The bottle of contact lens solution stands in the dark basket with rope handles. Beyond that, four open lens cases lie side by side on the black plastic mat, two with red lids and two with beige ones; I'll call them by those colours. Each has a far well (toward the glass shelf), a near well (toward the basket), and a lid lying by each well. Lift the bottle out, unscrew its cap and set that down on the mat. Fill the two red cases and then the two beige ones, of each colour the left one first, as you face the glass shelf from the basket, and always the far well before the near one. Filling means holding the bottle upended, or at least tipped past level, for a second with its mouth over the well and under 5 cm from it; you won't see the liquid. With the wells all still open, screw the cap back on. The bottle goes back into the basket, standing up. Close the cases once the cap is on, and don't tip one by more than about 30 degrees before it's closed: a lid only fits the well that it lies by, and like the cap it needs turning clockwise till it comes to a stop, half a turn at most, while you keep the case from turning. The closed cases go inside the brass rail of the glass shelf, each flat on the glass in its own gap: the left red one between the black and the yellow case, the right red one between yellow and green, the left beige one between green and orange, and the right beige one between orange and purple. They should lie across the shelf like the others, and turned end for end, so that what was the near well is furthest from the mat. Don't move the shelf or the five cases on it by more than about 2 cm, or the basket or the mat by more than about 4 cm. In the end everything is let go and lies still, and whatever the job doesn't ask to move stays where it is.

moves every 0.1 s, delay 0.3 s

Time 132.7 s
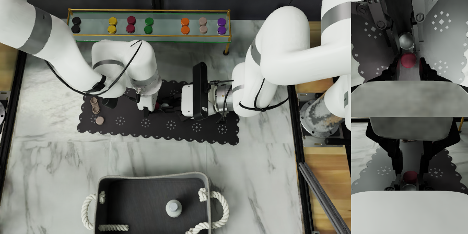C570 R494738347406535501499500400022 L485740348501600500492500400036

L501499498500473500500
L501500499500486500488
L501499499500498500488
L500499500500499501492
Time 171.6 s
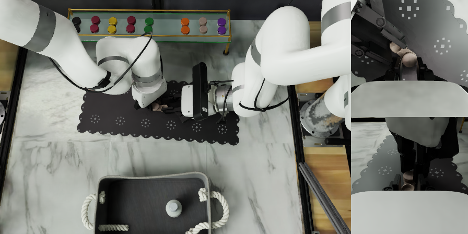C570 R494738347406535501499500400033 L486740349501600500424501435026

R544489499 L499492499500490501500
R552490499 L502491498500476499500
R552489498 L503494498500463499500
R538492499 L502497497500455500500
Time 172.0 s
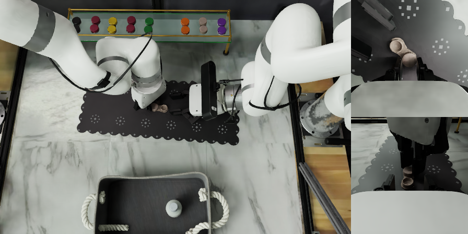C570 R503735346406534501499500400046 L485740349500600500428500431026

R523495499 L503497496500450500500
R510497500 L503497495500448499500
R503499499 L502498495500448499500
R501500499 L503498496500448500500
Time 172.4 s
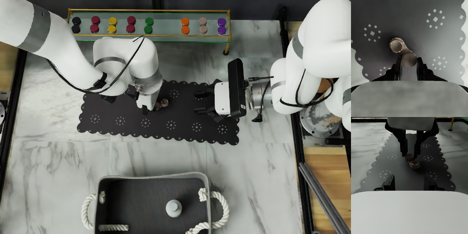C570 R520731346406535501499500400046 L486738348500600500482500402026

L505498497500448500500
L509498498500449500500
L511499498500448500500
L515499499501448499500
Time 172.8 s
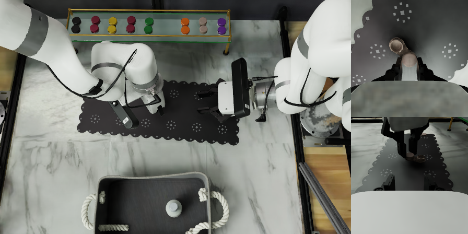C570 R522731346406535501498500400046 L487737346500600500561500421026

L515500500501448499500
L516500500500449499500
L516499500500448499500
L515499500500455499500
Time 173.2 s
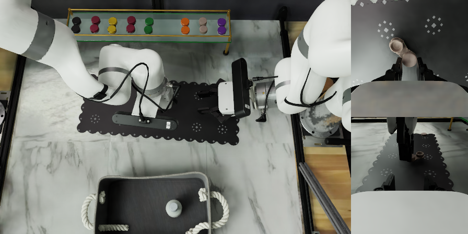C570 R522731346406535501499500400046 L491738345500600500600500493026

L513499500500463499500
L509504501500476499500
L506508501500488499500
L502505501500495500500
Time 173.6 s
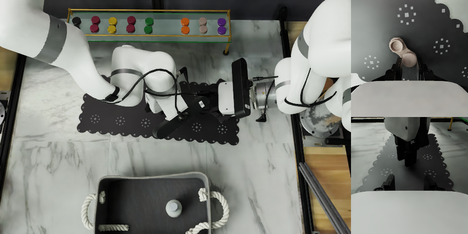C570 R522731346406535501499500400046 L496738345500600500577500563026

hold
hold
hold
L501500500500500500514
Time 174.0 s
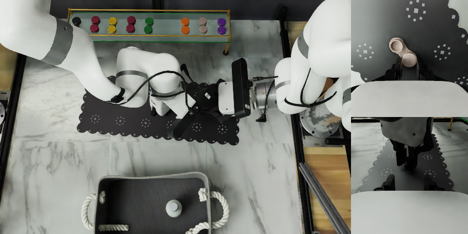C570 R522731346406535501499500400046 L497740345500600500565499576026

L501500500500500500514
L500493500500500500511
L500486500
L493484501500505499500
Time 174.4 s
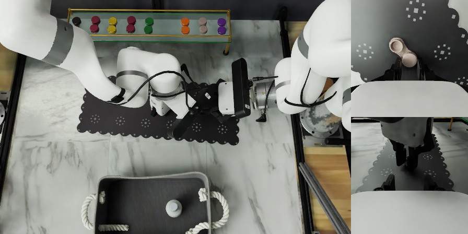C570 R522731346406535501499500400046 L497740345500600500565500576033

L484486502500509500500
L467493503500516500500
L456499503500522500500
R494502500 L442502504500527501500
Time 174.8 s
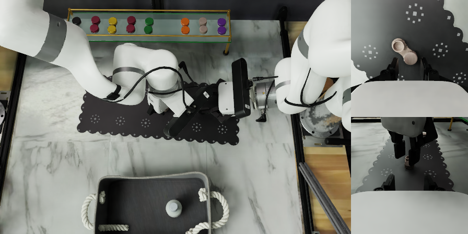C570 R522731346406535501499500400046 L495735345500600500569499572040

R488503501 L437502505500531501500
R474506501 L433502506500530502500
R463509501 L433502505500530501500
R458510500 L434502505500530501500
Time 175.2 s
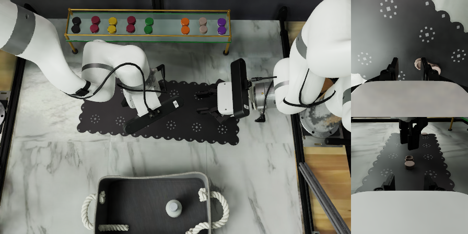C570 R520731346406535501499500400046 L477734347502600500591499541040

R458510501 L435502505500529501500
R465508501 L445502504500525500500
R472506501 L453501503500520500500
R480505500 L469501502500514501500
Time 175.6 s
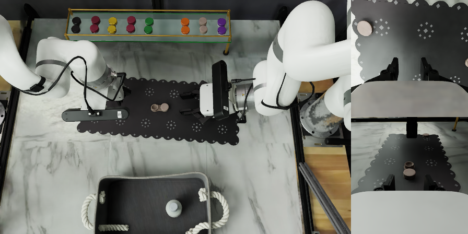C570 R508735346406535501499500400046 L454734349501600500600499499040

R484504500 L481501501500507500500
R491502501 L492500500500503500500
R497501501 L497500500
hold
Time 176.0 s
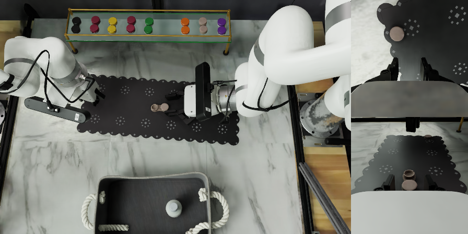C570 R496737346406535501499500400046 L436735350500600500595500467040

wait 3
R500500500 L501501505
L500502511
L500503521
L501505528
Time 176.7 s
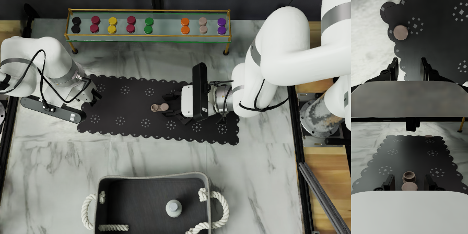C570 R494738346406535501499500400046 L433735351500600500594500465040

L501509522
L500512513
L499512505
L499511501
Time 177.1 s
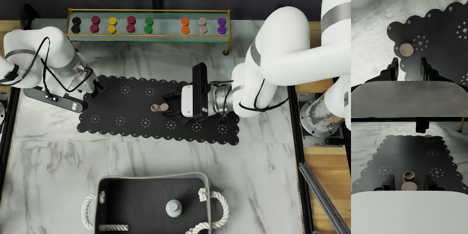C570 R494738346406535501499500400046 L434737359500600500593500464040

L499507500500500500481
L499502500500500500481
L499500500500500500487
L499501500500500500495
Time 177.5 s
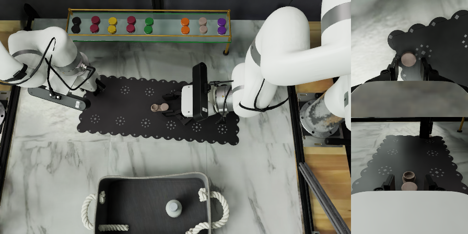C570 R494738346406535501499500400046 L434741362501600500594500465037

L500494500500500500495
L500486500500500500495
L512484497500502500505
L523486494500504500500
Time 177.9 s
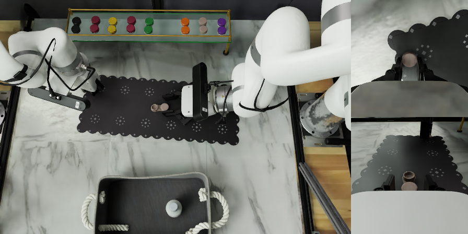C570 R494738346406535501499500400046 L433741362500600500594500465026

L541492488501507499500
L553497483501510499500
L560499480500512500500
L563499480500512499500
